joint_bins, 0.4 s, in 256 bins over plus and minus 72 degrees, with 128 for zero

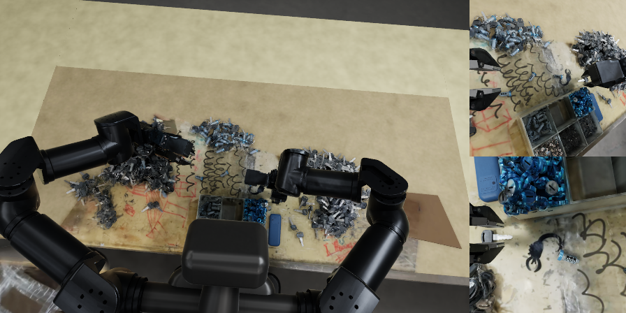R joints -79 -39 105 -112 -57 71 14, 361 -162 34, -1 1 -100, 99 -15 -1, 23. L joints -104 60 -123 -111 34 11 -45, 431 161 180, 3 -51 -86, -93 29 -20, 25. Camera 29 -14 1200, 38 1 -93, 9 -100 2

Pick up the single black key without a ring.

129 128 127 129 127 128 127 53 128 128 128 128 128 128 128 57
